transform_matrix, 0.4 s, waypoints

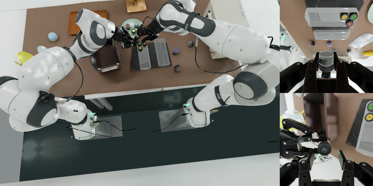R 359 -38 258, -6 71 -71, 6 -70 -71, 57. L 362 -1 235, 3 -67 -74, 100 3 1, 33. Camera -209 7 1086, 28 -2 -96, -10 -99 -1
right matrix: 0.996 0.057 -0.062 0.359 0.084 -0.704 0.706 -0.038 -0.003 -0.708 -0.706 0.258; gripper: 0.057
left matrix: -0.017 1.000 0.026 0.362 0.740 0.030 -0.672 -0.001 -0.673 0.008 -0.740 0.235; gripper: 0.033

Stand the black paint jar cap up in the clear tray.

right matrix: 0.997 0.056 -0.060 0.359 0.082 -0.705 0.705 -0.038 -0.003 -0.707 -0.707 0.258
left matrix: -0.056 0.997 0.059 0.357 0.729 0.081 -0.679 -0.012 -0.682 0.005 -0.731 0.239; gripper: 0.000
